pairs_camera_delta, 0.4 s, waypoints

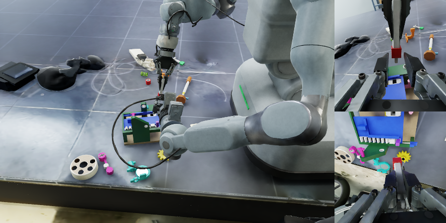R -23 -94 1069, -14 96 26, 96 7 26, 12. L -26 -56 1067, -18 -48 86, 96 9 25, 24. Camera 873, 0 -76 -65

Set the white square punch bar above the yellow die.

R: position x=+0 y=+0 z=+0 rotation rx=+0.1 ry=+0.0 rz=+0.1 grip=-12 | L: position x=+5 y=+12 z=-26 rotation rx=+0.1 ry=-0.1 rz=+0.1 grip=-1
